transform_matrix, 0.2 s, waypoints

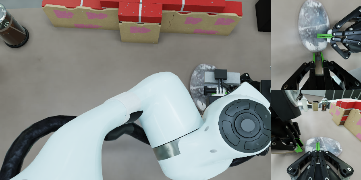R 442 -224 39, 18 91 -37, 98 -20 -1, 0. L 366 -203 35, 12 -20 -97, -9 -98 19, 23. Camera 300 5 650, 27 0 -96, -5 -100 -1
right matrix: 0.083 0.979 0.184 0.442 0.358 -0.202 0.912 -0.224 0.930 -0.010 -0.367 0.039; gripper: 0.000
left matrix: 0.989 -0.091 0.119 0.366 -0.067 -0.978 -0.196 -0.203 0.134 0.186 -0.973 0.035; gripper: 0.023

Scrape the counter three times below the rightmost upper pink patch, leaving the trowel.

right matrix: 0.092 0.981 0.172 0.449 0.371 -0.194 0.908 -0.227 0.924 -0.020 -0.382 0.031
left matrix: 0.989 -0.096 0.115 0.379 -0.072 -0.977 -0.201 -0.207 0.131 0.190 -0.973 0.036; gripper: 0.000
